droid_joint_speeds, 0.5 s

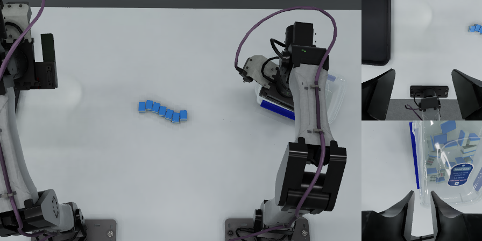R joints -7 93 74 -66 -1 -70, 291 -295 111, 10 0 -100, 89 -44 9, 25. L joints 11 85 111 -88 6 9, 273 275 307, 48 0 -88, 2 -100 1, 87. Camera -121 -24 1200, 32 0 -95, -1 -100 0

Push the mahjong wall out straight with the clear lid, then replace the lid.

[0.00, 0.00, -0.01, 0.01, 0.00, -0.01, 0.72, 0.00, 0.00, 0.00, 0.00, 0.00, 0.00, 0.00]
